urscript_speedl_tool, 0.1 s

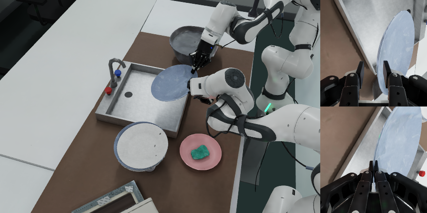R 164 945 996, -38 86 -34, -83 -48 -27, 4. L 145 916 819, -28 80 52, -69 -55 47, 32. Camera 1192, 0 77 63, 100 0 0

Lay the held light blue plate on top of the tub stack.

speedl(in_tool([0.016, 0.016, 0.019, -0.03, 0.06, -0.07]), a=5) # right
rq_move(255) # right
speedl(in_tool([0.000, 0.000, 0.000, 0.00, 0.00, 0.00]), a=5) # left
rq_move(163) # left
